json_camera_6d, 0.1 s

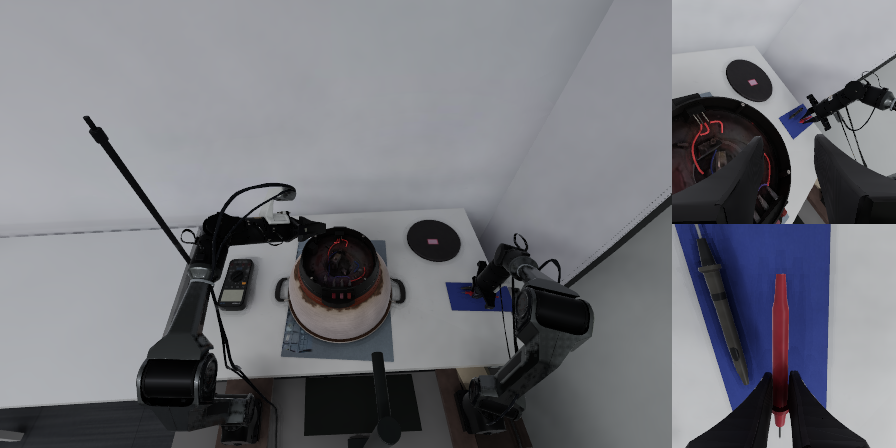R 434 215 912, -2 60 80, -13 79 -60, 9. L -48 10 696, 85 -4 52, 52 2 -85, 34. Camera 891, -2 -65 -76
{"right": {"position": [0.434, 0.215, 0.912], "rotation": [0.991, 0.121, -0.060, -0.133, 0.792, -0.595], "gripper": 0.009}, "left": {"position": [-0.048, 0.010, 0.696], "rotation": [-0.020, -0.999, -0.036, 0.523, 0.020, -0.852], "gripper": 0.034}}

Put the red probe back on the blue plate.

{"right": {"position": [0.444, 0.228, 0.921], "rotation": [0.994, 0.066, -0.087, -0.107, 0.765, -0.635], "gripper": 0.000}, "left": {"position": [-0.048, 0.010, 0.696], "rotation": [-0.020, -0.999, -0.036, 0.524, 0.020, -0.852], "gripper": 0.034}}
